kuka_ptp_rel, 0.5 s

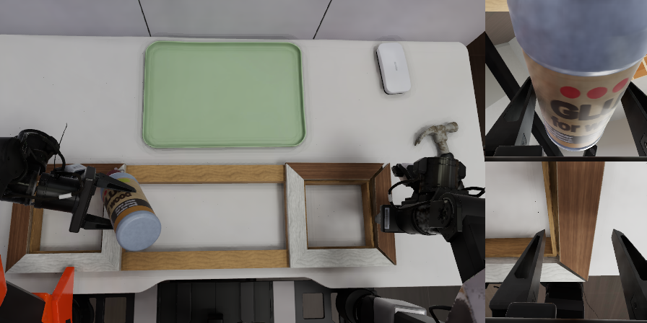R joints -8 87 -60 58 2 -7, 195 -355 82, 5 0 -100, -4 -100 0, 56. L joints -1 105 -75 80 -64 -34, 217 169 167, -18 -91 -39, 80 -36 47, 67. Camera 146 1 873, 21 -6 -98, -2 -100 6

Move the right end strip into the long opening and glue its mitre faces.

R: PTP_REL {A1 0.12, A2 0.26, A3 7.18, A4 -8.06, A5 -0.06, A6 0.14}
R: GRIP(15.8)
L: GRIP(47.2)
